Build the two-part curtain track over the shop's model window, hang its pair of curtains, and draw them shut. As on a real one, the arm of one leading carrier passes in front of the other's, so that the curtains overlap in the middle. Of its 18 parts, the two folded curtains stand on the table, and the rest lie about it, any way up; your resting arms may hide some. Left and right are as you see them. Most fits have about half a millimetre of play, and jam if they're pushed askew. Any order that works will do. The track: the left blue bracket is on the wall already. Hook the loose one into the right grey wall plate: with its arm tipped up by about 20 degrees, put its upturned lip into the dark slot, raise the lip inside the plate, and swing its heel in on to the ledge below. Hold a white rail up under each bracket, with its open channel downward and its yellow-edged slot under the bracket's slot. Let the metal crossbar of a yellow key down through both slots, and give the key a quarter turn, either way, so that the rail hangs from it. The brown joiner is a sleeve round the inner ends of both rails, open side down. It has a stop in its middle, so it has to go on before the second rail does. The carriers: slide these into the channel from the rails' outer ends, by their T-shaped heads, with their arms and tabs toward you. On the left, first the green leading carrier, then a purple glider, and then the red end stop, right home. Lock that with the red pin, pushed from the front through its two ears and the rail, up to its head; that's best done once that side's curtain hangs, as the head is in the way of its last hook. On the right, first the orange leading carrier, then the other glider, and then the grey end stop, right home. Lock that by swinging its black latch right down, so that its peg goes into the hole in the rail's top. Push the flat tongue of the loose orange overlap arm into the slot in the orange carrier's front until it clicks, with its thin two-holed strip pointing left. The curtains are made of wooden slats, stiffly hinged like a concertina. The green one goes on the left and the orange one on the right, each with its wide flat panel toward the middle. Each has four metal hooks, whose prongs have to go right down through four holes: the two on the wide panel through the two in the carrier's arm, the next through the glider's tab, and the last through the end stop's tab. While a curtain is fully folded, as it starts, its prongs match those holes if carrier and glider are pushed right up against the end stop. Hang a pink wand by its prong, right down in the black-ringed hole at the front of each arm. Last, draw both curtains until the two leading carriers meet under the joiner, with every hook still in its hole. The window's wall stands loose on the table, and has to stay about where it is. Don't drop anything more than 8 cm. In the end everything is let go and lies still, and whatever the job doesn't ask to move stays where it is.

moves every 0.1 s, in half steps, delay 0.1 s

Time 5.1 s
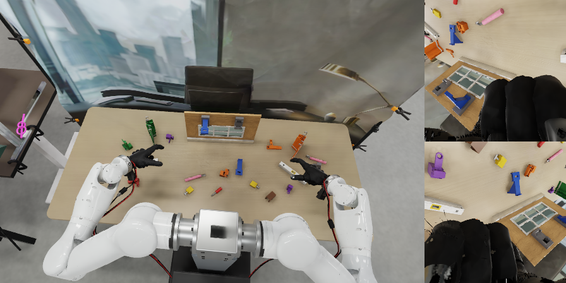C560 R597767357414550498475454415096e616729247 L440768373587547485492543590094e392727268

L435494486493498508500
L453494491496498506500
L478496495
L492500500
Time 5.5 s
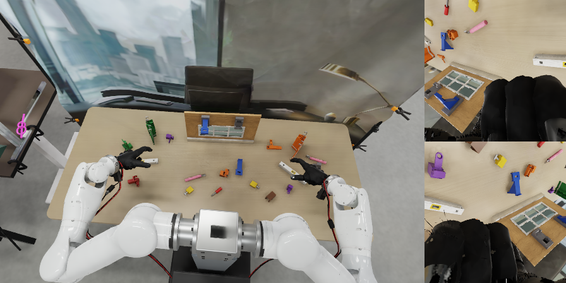C560 R597767357414550498475454415096e616729247 L431767371585551484490546588094e392725266

hold
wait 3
R490508505507492492500
R481516511517486483500
R465522514524478474500
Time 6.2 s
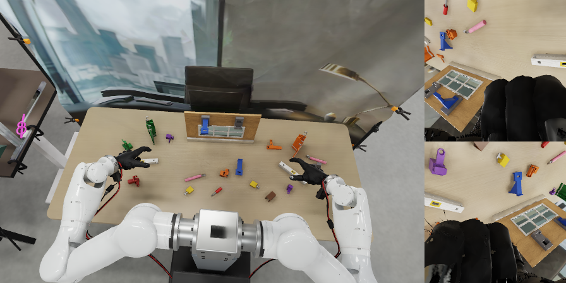C560 R596768358416555497476459412096e616729247 L430767371585551484490546588094e392725266

R455526517528472470500
R447528517530468470495
R447530517530470468495
R445530519530470468492
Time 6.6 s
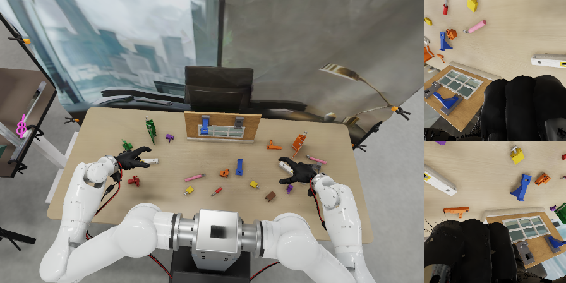C560 R588773362433574496488483402092e616731249 L430767371585551484490546588094e392725266

R443528518530468470494
R443530518530468470493
R441530518530470470495
R441530518530470470492
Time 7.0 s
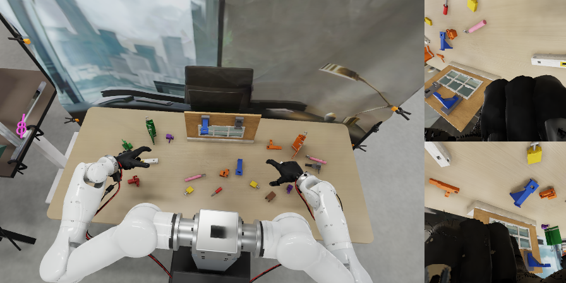C560 R578780367454589502509507401081e615734252 L430767371585551484490546588094e392725266

R439530518530470468495
R441530520530470468492
R441530520530470470494
R447532519530470468492
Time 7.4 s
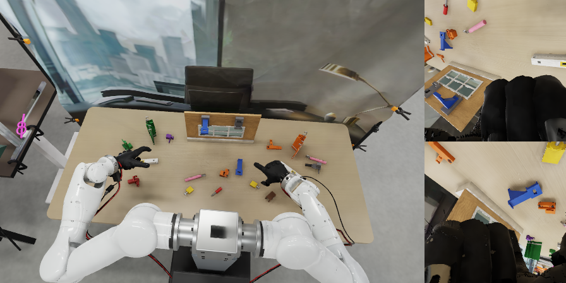C560 R567786371475596516534524409068e614738257 L430767371585551484490546588094e392725266

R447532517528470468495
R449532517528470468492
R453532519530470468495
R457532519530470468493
